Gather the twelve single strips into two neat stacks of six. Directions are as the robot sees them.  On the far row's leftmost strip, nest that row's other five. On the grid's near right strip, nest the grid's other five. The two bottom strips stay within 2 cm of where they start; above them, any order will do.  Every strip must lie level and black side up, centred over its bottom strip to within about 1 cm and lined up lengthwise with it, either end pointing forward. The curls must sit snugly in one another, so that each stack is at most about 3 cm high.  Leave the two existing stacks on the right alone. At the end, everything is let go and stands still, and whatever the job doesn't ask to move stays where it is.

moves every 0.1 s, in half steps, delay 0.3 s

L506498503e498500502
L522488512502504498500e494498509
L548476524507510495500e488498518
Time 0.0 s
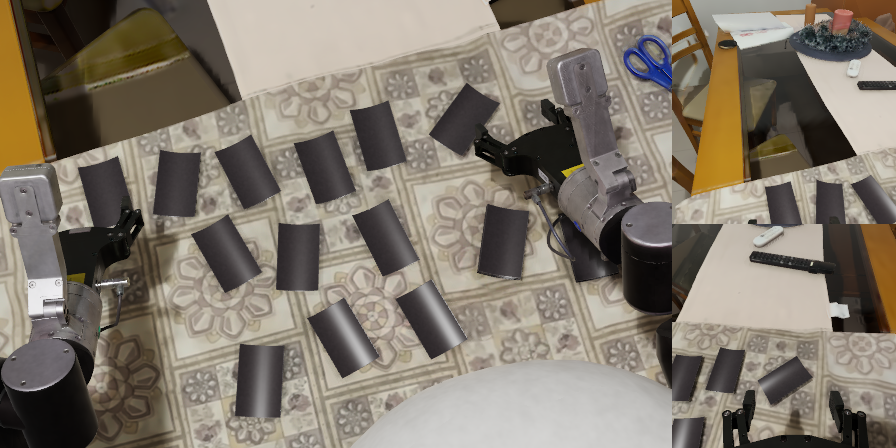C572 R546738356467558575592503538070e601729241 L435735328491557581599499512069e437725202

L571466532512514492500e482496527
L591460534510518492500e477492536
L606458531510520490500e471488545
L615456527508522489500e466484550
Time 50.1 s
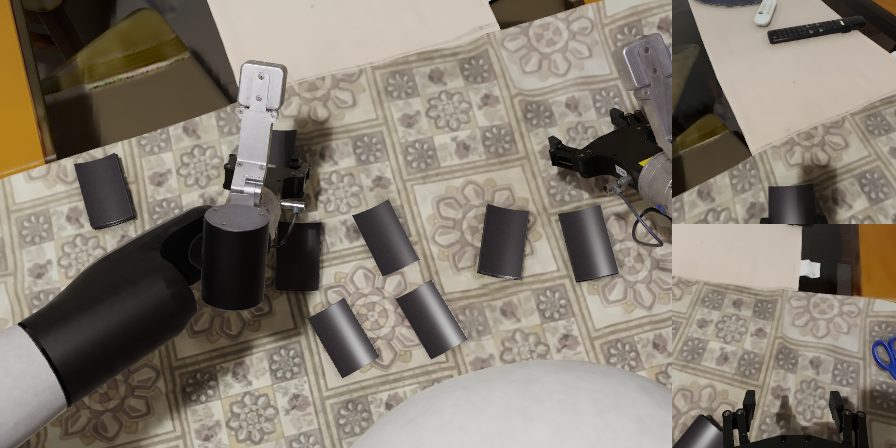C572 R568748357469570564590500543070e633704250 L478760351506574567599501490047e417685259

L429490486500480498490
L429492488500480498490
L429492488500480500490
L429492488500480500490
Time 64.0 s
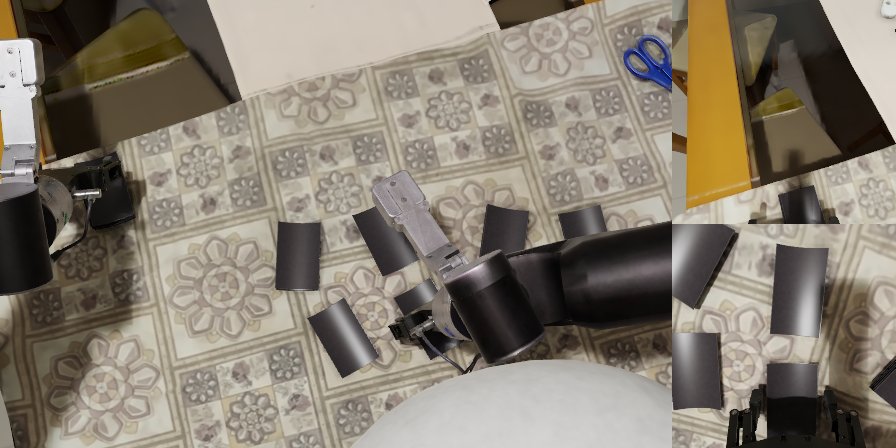C572 R525766310488597522587500549059e607676304 L426748344494582557599500510069e399672238

R439482523509520504500
R441488519507520503500
R436492524508524502500
R441494521506522501500
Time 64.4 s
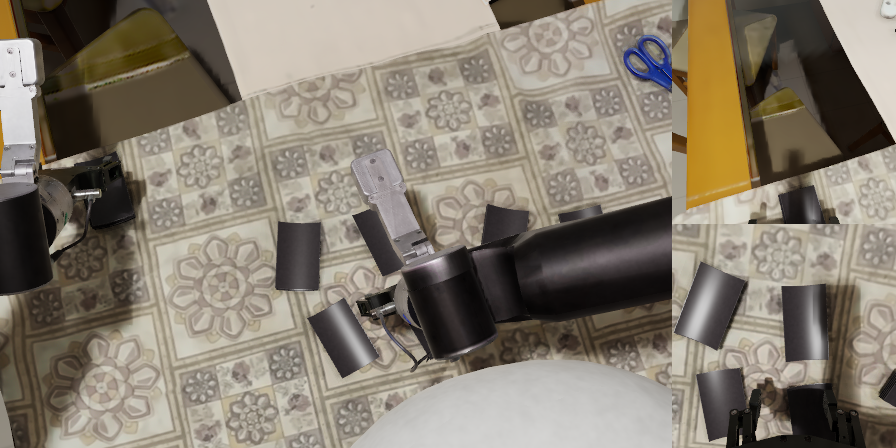C572 R515761315490595529593499536059e597676308 L426748344494582557599500510069e399672238

R441496519506520503500e429502509
R445500520507520503500e429494507
R451498521508516502500
R464498515504514499500
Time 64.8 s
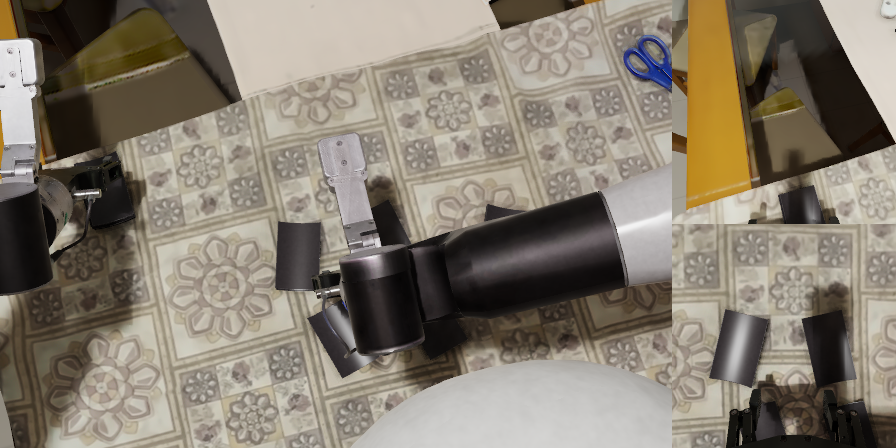C572 R504760320494593535598498520059e584678311 L426748344494582557599500510069e399672238

R471500515504512501500
R477502514506508501500
R482506511504506501500
R486506508502506500500
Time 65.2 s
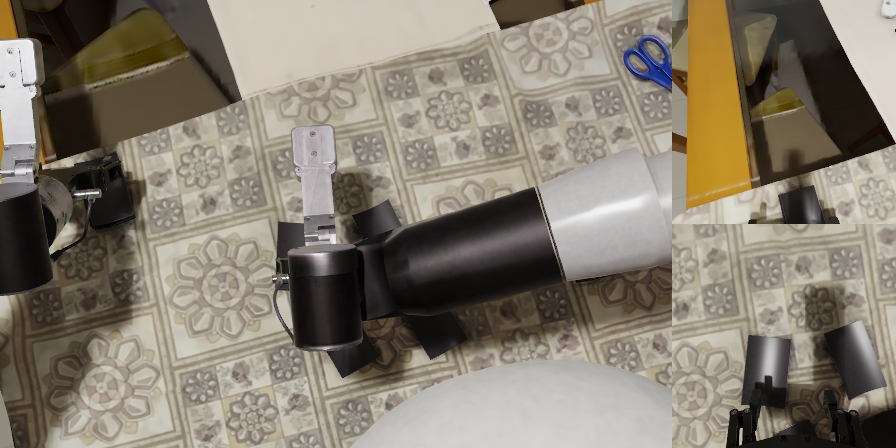C572 R495760323498592539600499507059e572677312 L426748344494582557599500510069e399672238

R488504508
R489504506500504500500
R489504506502506500500
R487504506502506500500
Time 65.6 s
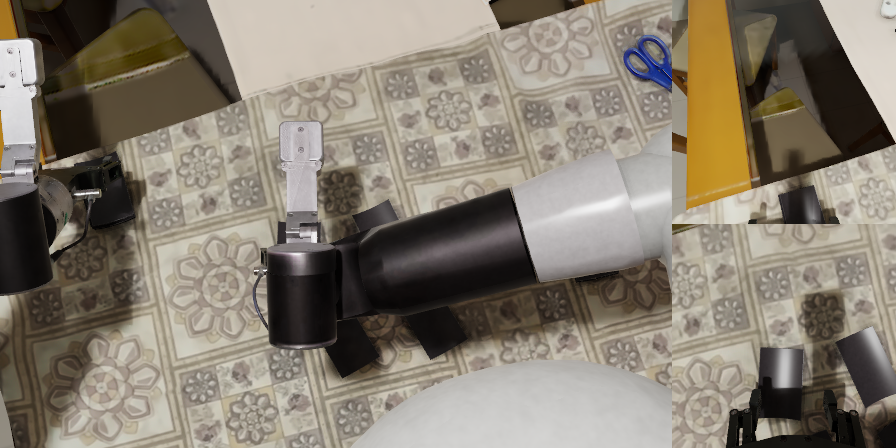C572 R491760325499591541600500503059e567677311 L426748344494582557599500510069e399672238

R493504503
hold
hold
hold
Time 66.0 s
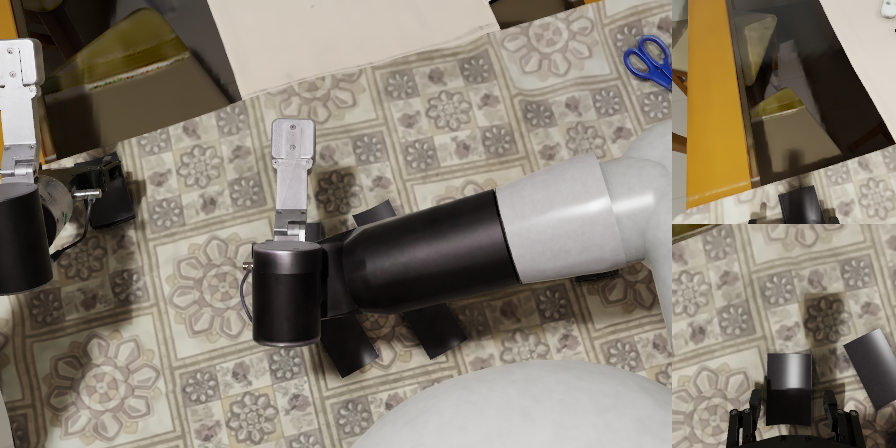C572 R489761327500591542600500499059e564677311 L426748344494582557599500510069e399672238

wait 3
R498514510
R499528518
R498538520
R498540520e500542488
R499528514e504542489
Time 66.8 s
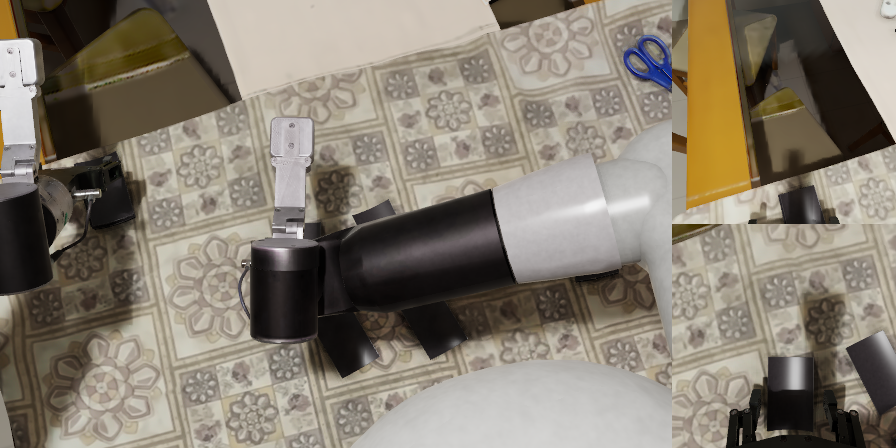C572 R489763328501591542600500499059e563678310 L426748344494582557599500510069e399672238

R504520503
R503508505500502500476
R501504504500502500476
R500502502500502500484
